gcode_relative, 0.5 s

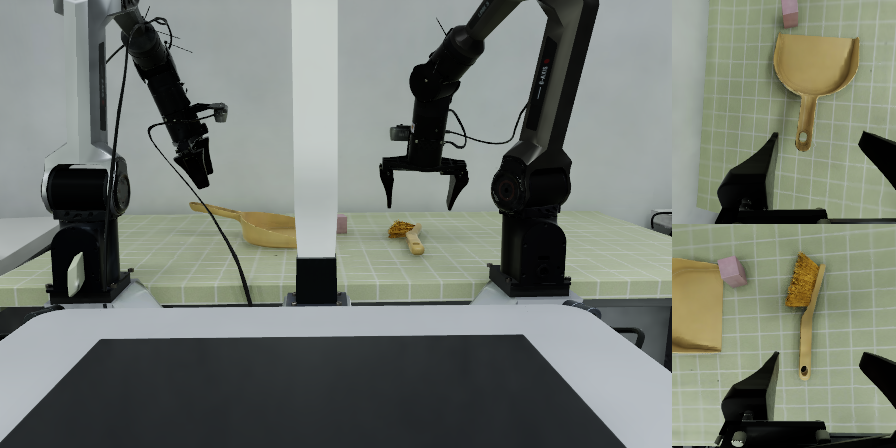R 256 -194 90, 34 2 -94, -4 -100 -3, 100. L 350 206 127, 14 -34 -93, -99 -8 -12, 100. Camera -771 4 246, 98 -4 -19, -4 -100 0

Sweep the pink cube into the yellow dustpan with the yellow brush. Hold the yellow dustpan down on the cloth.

T1 G91 G1 X1.6 Y4.4 Z-6.8 A-0.6 B1.2 C-0.4 S100.4
T2 G91 G1 X6.9 Y-4.5 Z-11.3 A-0.6 B1.1 C-3.8 S100.4
